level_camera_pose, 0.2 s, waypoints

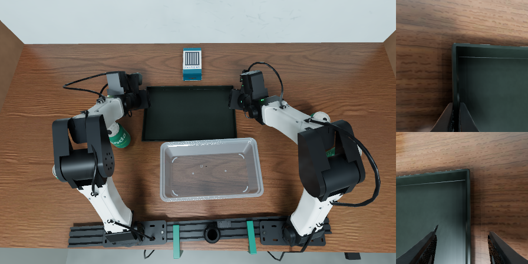R 131 757 423, -22 79 58, 97 26 1, 43. L -223 785 439, 22 81 55, 97 -26 -1, 6. Camera 808, -2 94 35, 100 2 0
R533689356478579558597526501043 L444696360522581555597474499006

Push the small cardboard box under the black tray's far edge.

R533689356478578558597526501036 L444696359522581555597474499000
